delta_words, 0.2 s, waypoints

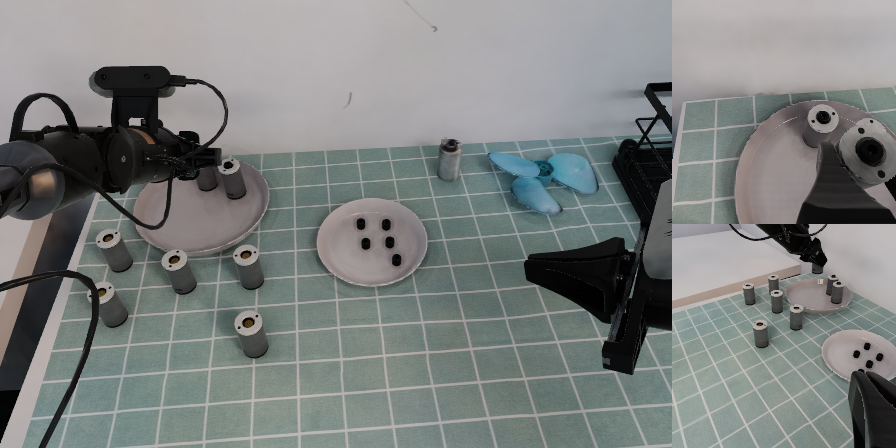R 151 374 284, -82 32 48, 50 1 86, 0. L -217 449 538, 6 64 77, 100 1 -8, 30. Camera 566, -4 74 67, 100 5 0

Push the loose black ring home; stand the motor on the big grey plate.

R right 2 up 1 near 2 tipaway 0 L left 36 down 26 away 24 ccw 4 close 15
